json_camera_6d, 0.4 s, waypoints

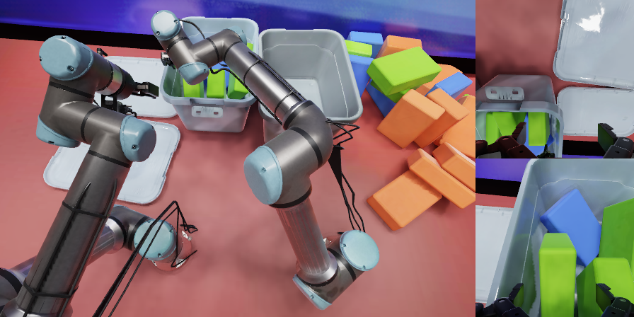R -197 -354 974, -1 0 100, 100 -2 1, 88. L -290 -189 748, 4 -4 100, -100 -5 4, 88. Camera 999, 0 -47 -88
{"right": {"position": [-0.197, -0.354, 0.974], "rotation": [-0.015, -1.000, -0.004, 1.000, -0.016, 0.014], "gripper": 0.088}, "left": {"position": [-0.290, -0.189, 0.748], "rotation": [-0.046, 0.998, 0.046, -0.998, -0.047, 0.038], "gripper": 0.088}}

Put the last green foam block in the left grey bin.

{"right": {"position": [-0.181, -0.327, 0.896], "rotation": [-0.018, -1.000, 0.013, 1.000, -0.017, 0.010], "gripper": 0.088}, "left": {"position": [-0.290, -0.189, 0.748], "rotation": [-0.046, 0.998, 0.046, -0.998, -0.047, 0.038], "gripper": 0.088}}
